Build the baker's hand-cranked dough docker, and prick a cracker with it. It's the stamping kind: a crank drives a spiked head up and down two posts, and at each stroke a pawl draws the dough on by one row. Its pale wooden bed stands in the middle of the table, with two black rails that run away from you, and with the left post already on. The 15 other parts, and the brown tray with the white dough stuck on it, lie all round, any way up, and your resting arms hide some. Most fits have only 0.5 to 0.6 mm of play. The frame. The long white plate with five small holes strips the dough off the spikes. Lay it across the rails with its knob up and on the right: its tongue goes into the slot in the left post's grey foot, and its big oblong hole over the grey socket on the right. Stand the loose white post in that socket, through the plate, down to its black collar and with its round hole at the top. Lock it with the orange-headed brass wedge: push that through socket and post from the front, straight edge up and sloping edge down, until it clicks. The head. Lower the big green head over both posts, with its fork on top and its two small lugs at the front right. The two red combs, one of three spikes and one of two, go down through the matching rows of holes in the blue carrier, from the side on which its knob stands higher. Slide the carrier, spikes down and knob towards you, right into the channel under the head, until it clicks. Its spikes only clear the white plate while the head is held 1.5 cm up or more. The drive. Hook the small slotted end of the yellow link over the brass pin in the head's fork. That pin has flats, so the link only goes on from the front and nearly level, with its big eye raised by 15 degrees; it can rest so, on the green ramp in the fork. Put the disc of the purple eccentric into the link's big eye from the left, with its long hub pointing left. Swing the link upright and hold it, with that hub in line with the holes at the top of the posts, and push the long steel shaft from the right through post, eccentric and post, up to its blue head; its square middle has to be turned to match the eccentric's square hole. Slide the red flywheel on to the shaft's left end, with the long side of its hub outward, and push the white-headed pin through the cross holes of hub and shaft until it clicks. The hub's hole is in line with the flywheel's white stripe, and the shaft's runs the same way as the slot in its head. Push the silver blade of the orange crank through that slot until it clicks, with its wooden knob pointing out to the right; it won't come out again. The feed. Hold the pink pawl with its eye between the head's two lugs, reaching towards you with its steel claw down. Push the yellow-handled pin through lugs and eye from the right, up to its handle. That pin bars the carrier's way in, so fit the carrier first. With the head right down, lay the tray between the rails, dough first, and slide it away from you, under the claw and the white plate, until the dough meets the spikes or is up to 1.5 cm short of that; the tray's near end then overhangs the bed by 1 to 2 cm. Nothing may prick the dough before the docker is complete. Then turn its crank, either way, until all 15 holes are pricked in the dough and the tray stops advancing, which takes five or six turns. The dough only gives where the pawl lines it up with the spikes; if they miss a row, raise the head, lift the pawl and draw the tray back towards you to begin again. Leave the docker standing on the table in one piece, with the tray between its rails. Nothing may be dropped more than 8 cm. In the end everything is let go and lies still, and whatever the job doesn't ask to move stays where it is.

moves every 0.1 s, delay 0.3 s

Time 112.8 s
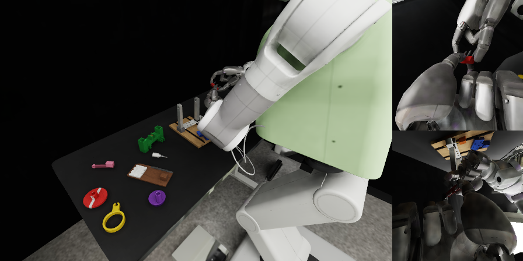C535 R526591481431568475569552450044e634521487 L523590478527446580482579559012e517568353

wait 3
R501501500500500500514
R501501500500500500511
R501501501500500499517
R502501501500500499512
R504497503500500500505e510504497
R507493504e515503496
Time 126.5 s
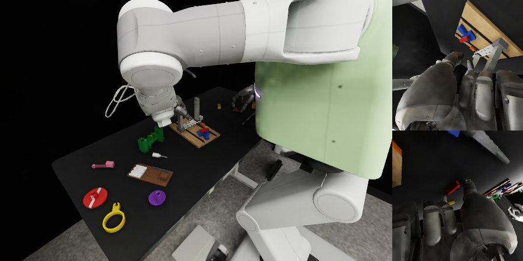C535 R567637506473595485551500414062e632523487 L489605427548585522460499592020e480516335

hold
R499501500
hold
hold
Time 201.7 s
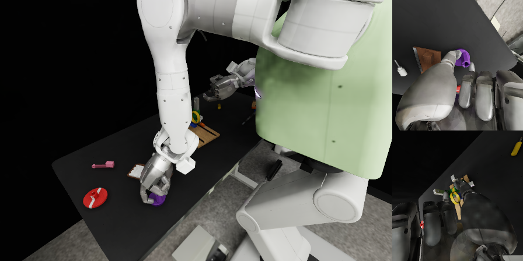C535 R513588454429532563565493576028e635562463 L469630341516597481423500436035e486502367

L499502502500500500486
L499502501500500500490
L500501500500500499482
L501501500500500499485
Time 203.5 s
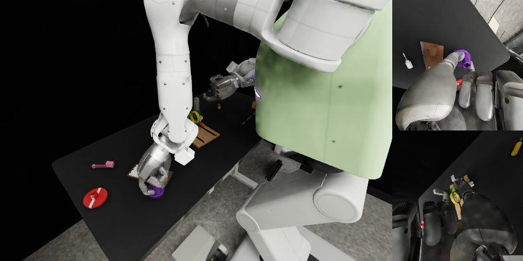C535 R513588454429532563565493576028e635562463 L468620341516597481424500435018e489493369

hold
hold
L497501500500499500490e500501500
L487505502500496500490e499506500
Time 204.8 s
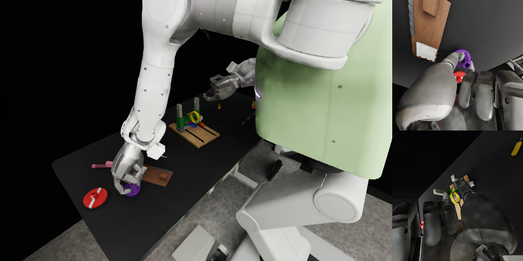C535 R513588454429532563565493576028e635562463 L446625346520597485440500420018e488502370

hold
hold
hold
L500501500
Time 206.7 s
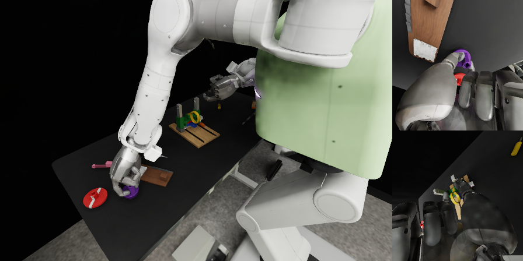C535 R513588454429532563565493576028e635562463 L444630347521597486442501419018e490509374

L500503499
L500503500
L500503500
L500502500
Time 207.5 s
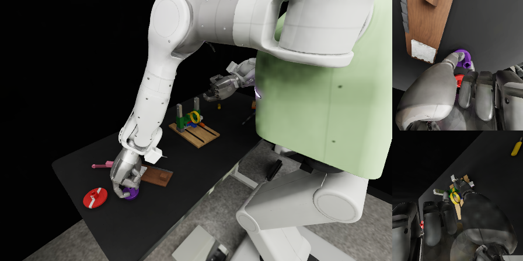C535 R513588454429532563565493576028e635562463 L444632347521597486442501419018e490511374

L501498500
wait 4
L500500500500500500514
L500499500500500500510
L501498500500500500513
L501498500500500500509
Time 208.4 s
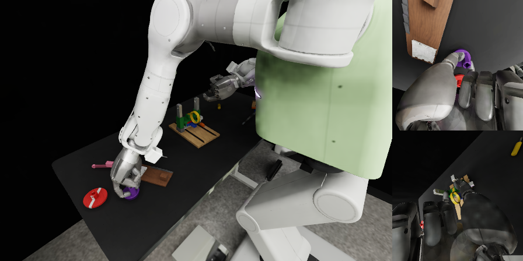C535 R513588454429532563565493576028e635562463 L444631347521597486442501419018e490510374

L500494500
L499490501
L498487502
L498485501
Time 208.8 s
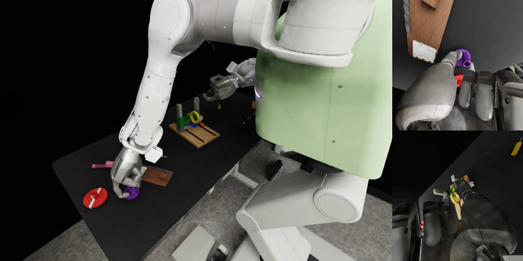C535 R513588454429532563565493576028e635562463 L444630347521597486442501419030e490509374

L497483502
L497481502
L499486501
L499491501
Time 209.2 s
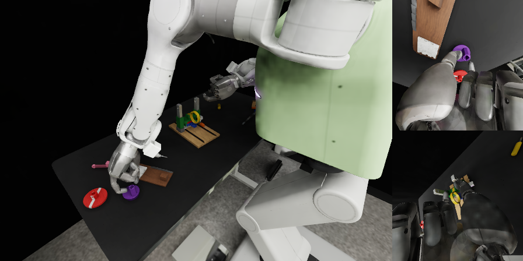C535 R513588454429532563565493576028e635562463 L443624348521597486442501419030e491504374

L500495500
hold
hold
hold
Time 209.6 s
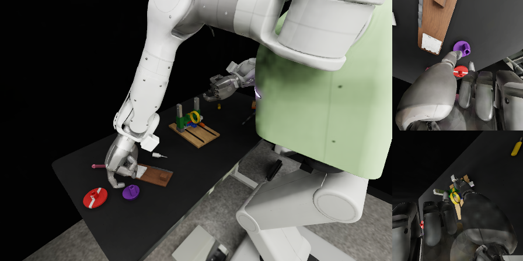C535 R513588454429532563565493576028e635562463 L443619348521597486442501419030e491499375

hold
Le498497496
L502498500503498501500e492490485
L504495504507496504500e486481470
L503491515511496506500e483476457
L500485528514497507500e485475450
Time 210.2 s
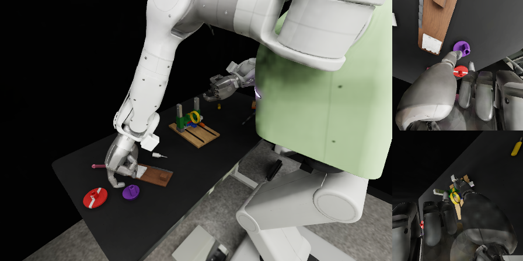C535 R513588454429532563565493576028e635562463 L443619348521597487442502418030e490498372

L495477538517498509500e489477447
L491471542518497510500e493482450
L490470537516497510500e497488459
L492478524510499507500e499493474
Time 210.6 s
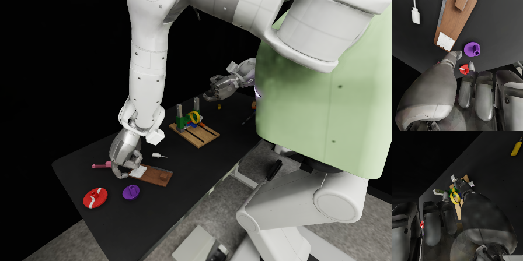C535 R513588454429532563565493576028e635562463 L444614358511599505445511417030e485489356

L496491509504500502500e500498490
L499498502
hold
hold
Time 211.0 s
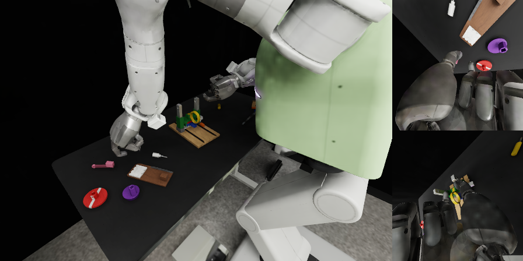C535 R513588454429532563565493576029e635562463 L441604370500597523445519419030e483484341

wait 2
L502503503501501500500e499503498
L508514509505505498500e496512492
L516527517510509495500e492524484
L523534521514511493500e491534476
L525535520518512494500e494540468
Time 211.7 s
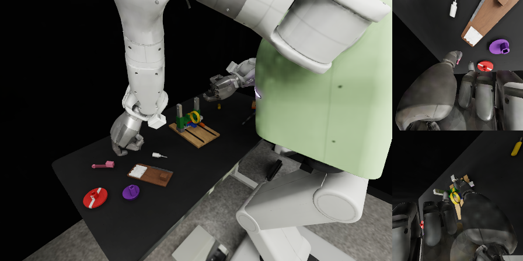C535 R513588454429532563565493576029e635562463 L441605372501597526443522421030e483486339

L523531515521511496500e498543460
L518524505523509498500e505542453
L510515491522507501500e512537448
L501507475519506505500e518529446
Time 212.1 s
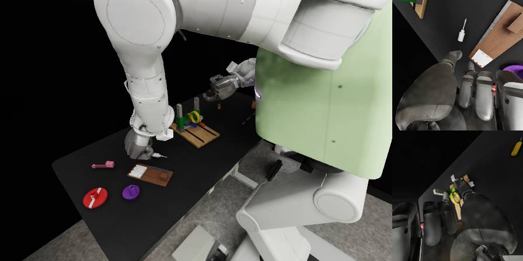C535 R513588454429532563565493576029e635562463 L451618382515587548432544441030e480500328

L494499461516504509500e524519447
L491492449513504511500e527509451
L490487443509505511500e527500456
L491484443505505511500e525493464
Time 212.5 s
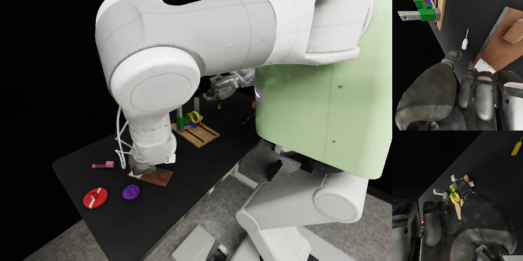C535 R513588454429532563565493576029e635562463 L453622378518568571423555466030e486514306

L494484449502504510500e521490472
L496486462500504507500e516490481
L499492477500503504500e509493490
L500497491e503497497
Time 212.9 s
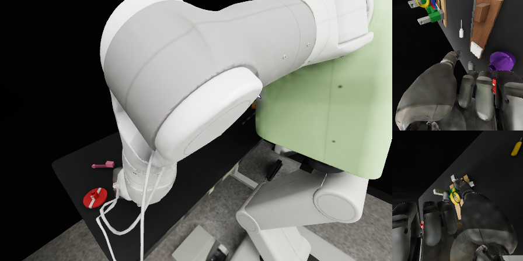C535 R513588454429532563565493576029e635562463 L449615355512561578412544480030e496514289

hold
hold
hold
hold
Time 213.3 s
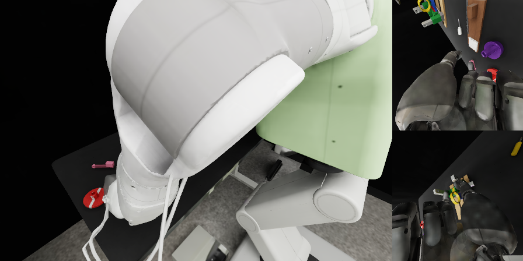C535 R513588454429532563565493576029e635562463 L449613347512562578410539483030e500512285

L498501499499500502500e500501501
L495505497498500506500e498504503
L492510495497501511500e496509505
L493514494496501514500e496513506
L496517492495502515500e497516506
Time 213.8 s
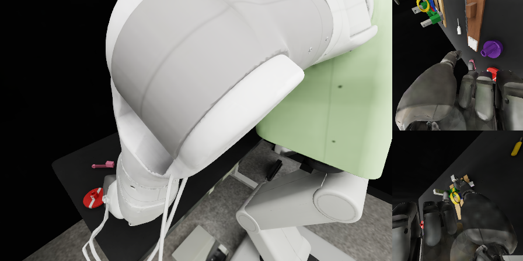C535 R513588454429532563565493576029e635562463 L448613346510563577408536482030e500513285

L499518490495502515500e499517505
L503517490495502513500e501517503
L505514492496502510500e502514502
L504509495498501506500e502509501
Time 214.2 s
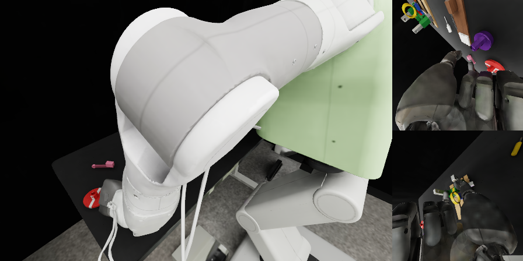C535 R513588454429532563565493576029e635562463 L444618343496568573402513482030e499518288

L502504498e501504500
hold
hold
hold
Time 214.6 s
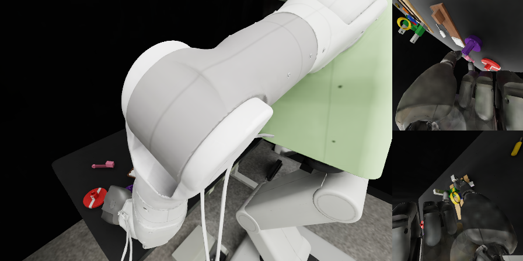C535 R513588454429532563565493576029e635562463 L445623341489571570401500484030e499523288

hold
L500504503500500501505
L500509506500500501505
L500511506
L500511506501501500500
L500511507
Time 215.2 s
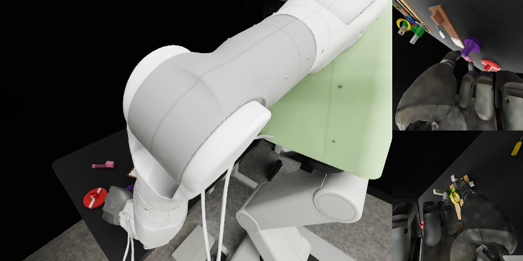C535 R513588454429532563565493576029e635562463 L445624341488571570401499484033e499525289

L500512507
L500507505e505510500
L500505504e506508497
L501508500
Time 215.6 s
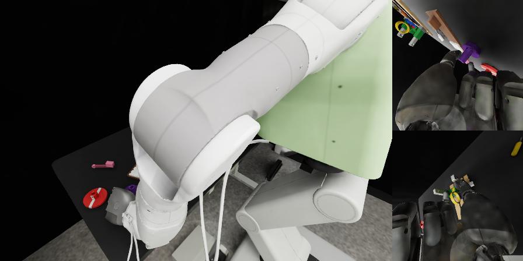C535 R513588454429532563565493576029e635562463 L445629344489570570401499485034e499529292

L501505502
L500503502
L499502502500499500490
L499500503500499500490
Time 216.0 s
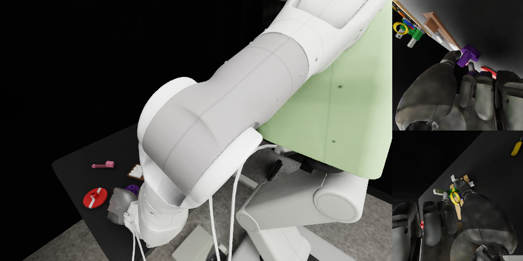C535 R513588454429532563565493576029e635562463 L445632345489570571401499485034e500533292

L499499502500500500486
L499500502500500500490e505503496
L499500501500500500483e505503496
L502502498500500499485
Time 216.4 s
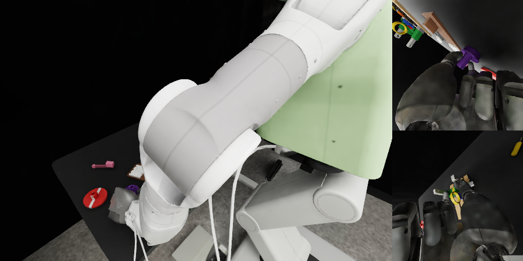C535 R513588454429532563565493576029e635562463 L445632347488570571401499485023e500534292

L500500499500500500485
L500500500500500500486
hold
hold
